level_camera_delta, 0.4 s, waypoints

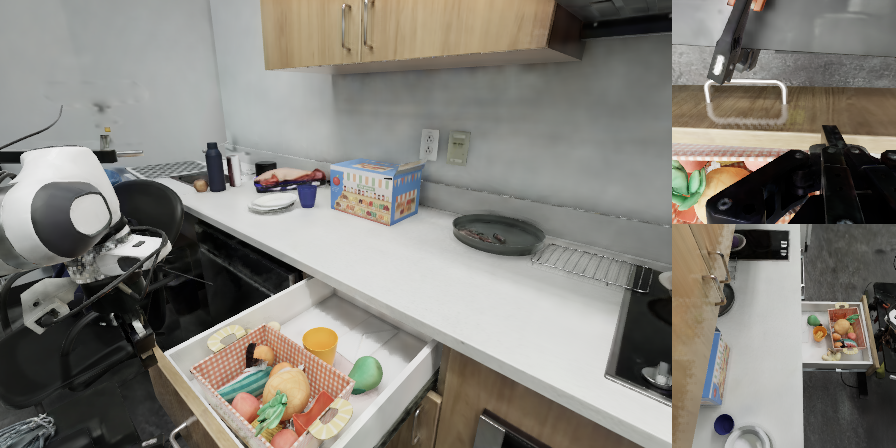R -311 409 423, 16 99 -3, -71 14 69, 0. Camera 616, 0 37 93, 100 0 0

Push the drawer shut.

R500552498500500500499
